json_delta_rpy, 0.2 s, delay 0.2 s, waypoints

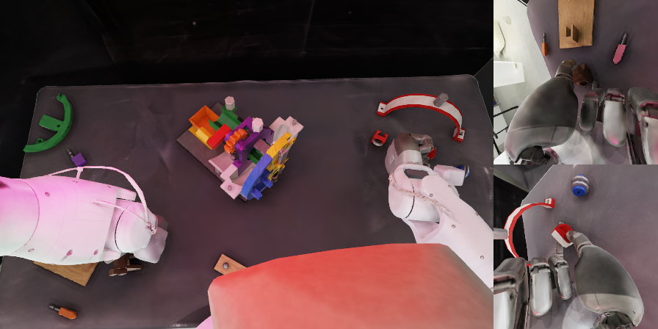R 495 -354 33, 38 -80 -46, -90 -43 0, 22, tips -46 -78 197, -43 -107 197, -25 -78 96, -5 -81 91, 14 -87 81. L 281 329 44, 4 65 -76, 20 -75 -63, 58, tips -53 62 199, -52 130 199, -27 76 99, -5 79 94, 13 84 84. Camera 175 75 803, 37 -1 -93, -3 -100 0

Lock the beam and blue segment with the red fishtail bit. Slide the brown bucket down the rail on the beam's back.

{"right": {"position": {"x": 0.6, "y": -1.5, "z": -2.8}, "rotation": {"roll": 0.1, "pitch": -0.1, "yaw": -0.2}, "grip": 0.26, "thumb": {"thumb_x": 0.0, "thumb_y": -0.1, "thumb_z": 0.0}, "index": {"index_x": 0.0, "index_y": 0.1, "index_z": 0.0}, "middle": {"middle_x": 0.0, "middle_y": -0.1, "middle_z": -0.1}}, "left": {"position": {"x": -1.8, "y": -0.1, "z": -1.0}, "rotation": {"roll": -0.1, "pitch": 0.0, "yaw": 0.1}, "grip": 0.64, "thumb": {"thumb_x": 0.1, "thumb_y": 0.4, "thumb_z": 0.0}, "index": {"index_x": 0.3, "index_y": -0.7, "index_z": 0.0}}}
